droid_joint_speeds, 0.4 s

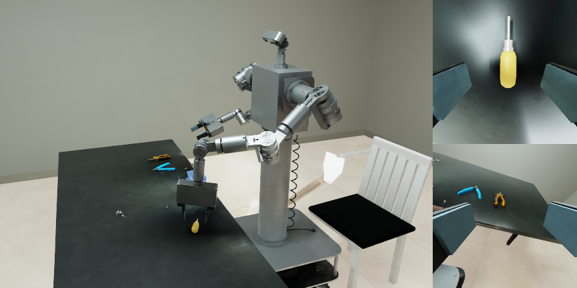R joints 58 -86 72 119 -47 -26 -152, 310 -410 126, 93 -1 -37, 9 -96 27, 82. L joints -146 -77 152 -47 -53 75 87, 561 387 54, 7 -4 -100, -90 42 -8, 82. Camera 943 1679 854, -32 -88 -34, -94 34 0

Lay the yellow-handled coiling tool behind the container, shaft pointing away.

[0.00, 0.00, 0.00, 0.00, 0.00, 0.00, 0.00, 0.00, 0.00, 0.00, 0.01, 0.00, 0.00, -0.01, -0.01, 0.00]
